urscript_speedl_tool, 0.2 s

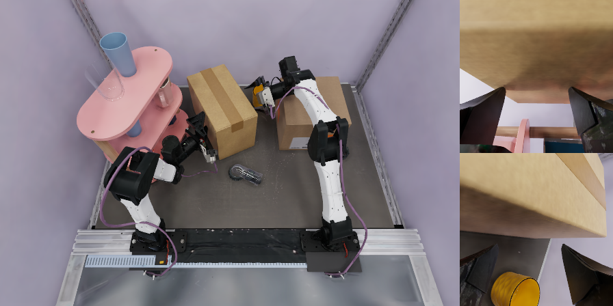R 57 779 685, -92 40 -3, -33 -72 61, 85. L -124 794 580, 70 0 71, 1 100 0, 85. Camera 951, -3 87 49, 100 3 0

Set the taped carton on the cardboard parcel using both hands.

speedl(in_tool([-0.003, 0.001, -0.003, 0.00, 0.00, 0.00]), a=5) # right
rq_move(0) # right
speedl(in_tool([0.004, -0.003, 0.003, 0.00, 0.01, -0.01]), a=5) # left
rq_move(0) # left
